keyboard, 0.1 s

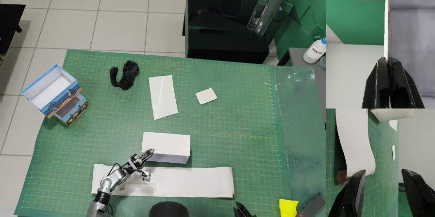R 311 1041 78, -46 32 83, 3 -93 37, 40. L -29 1013 297, 78 0 62, 0 100 0, 2. Camera 1151, 1 90 44, 100 -2 0

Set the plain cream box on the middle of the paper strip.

L> r1 x2
